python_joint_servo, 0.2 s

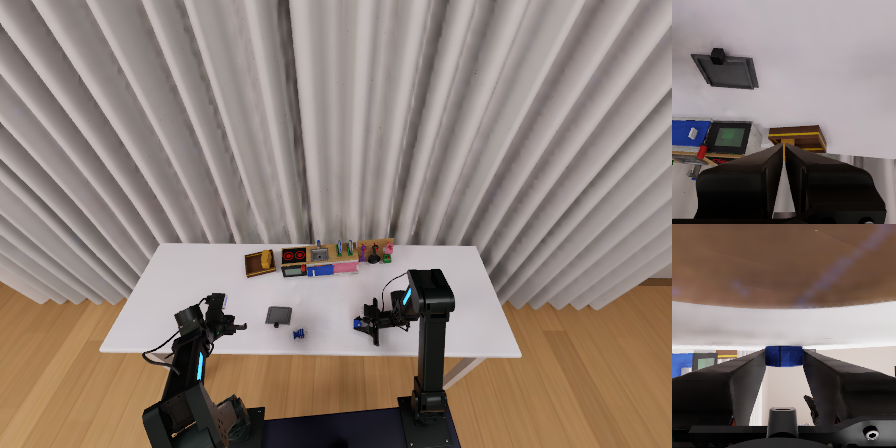R joints -3 128 44 5 -59 -78, 300 -106 9, 12 86 -50, -99 14 0, 29. L joints 27 69 31 -18 27 25, 285 312 154, 64 -18 -74, 14 98 -12, 0. Camera -112 -5 1016, 68 -4 -73, -6 -100 0
right.servo_j([-0.047, 2.241, 0.760, 0.091, -1.028, -1.364])
right.gripper.move(0.029)
left.servo_j([0.471, 1.208, 0.539, -0.306, 0.472, 0.436])
left.gripper.move(0.000)

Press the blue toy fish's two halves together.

right.servo_j([-0.047, 2.243, 0.754, 0.110, -1.018, -1.350])
right.gripper.move(0.017)
